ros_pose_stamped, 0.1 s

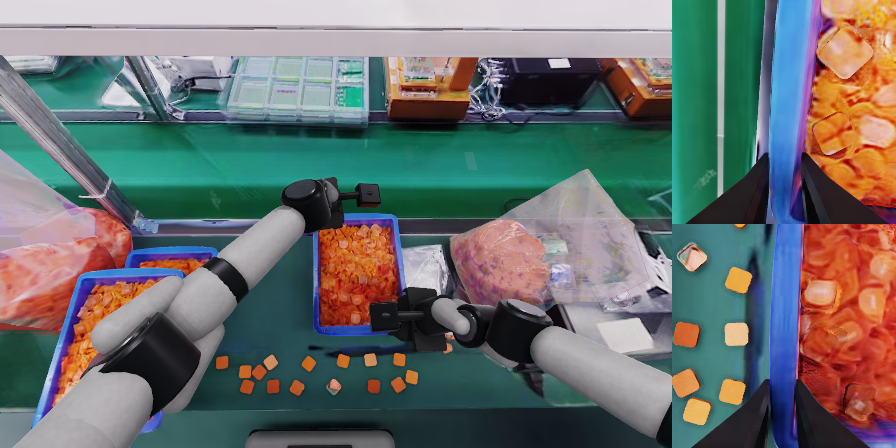R 360 -151 81, 5 47 -88, 99 6 9, 16. L 593 -39 78, 19 -19 -96, -98 -10 -18, 20. Camera 198 -35 753, 49 -2 -87, -1 -100 1
right_pose: {position: {x: 0.3596, y: -0.1507, z: 0.0811}, orientation: {x: -0.657, y: -0.713, z: -0.195, w: 0.146}}
right_gripper: {position: 0.0160}
left_pose: {position: {x: 0.5932, y: -0.0387, z: 0.0777}, orientation: {x: 0.729, y: -0.671, z: 0.135, w: 0.004}}
left_gripper: {position: 0.0197}

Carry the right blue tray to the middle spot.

right_pose: {position: {x: 0.3617, y: -0.1476, z: 0.0958}, orientation: {x: -0.657, y: -0.712, z: -0.200, w: 0.146}}
right_gripper: {position: 0.0073}
left_pose: {position: {x: 0.5951, y: -0.0393, z: 0.0927}, orientation: {x: 0.728, y: -0.672, z: 0.136, w: 0.005}}
left_gripper: {position: 0.0107}
